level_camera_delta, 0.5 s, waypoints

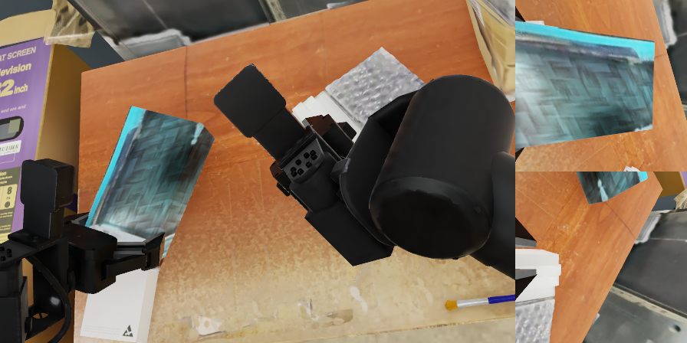R -134 610 263, -31 73 60, 80 -14 58, 22. L -374 666 191, 19 83 52, 94 0 -34, 96. Camera 739, -28 90 34, 96 29 0

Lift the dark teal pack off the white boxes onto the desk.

R499499500500500500499 L535513607503524500489
